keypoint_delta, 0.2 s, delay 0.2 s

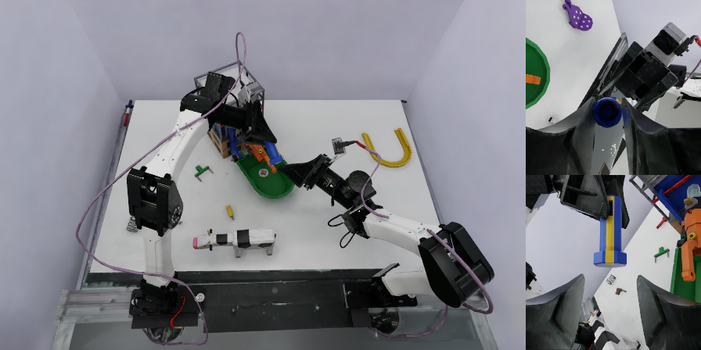R 83 727 467, -78 -13 62, 31 77 55, 56. L 36 700 539, 92 40 4, 39 -88 -27, 27. Camera 981, 2 86 52, 100 -2 0

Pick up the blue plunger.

R488496508498500500506504505 L500500500490523507510477493
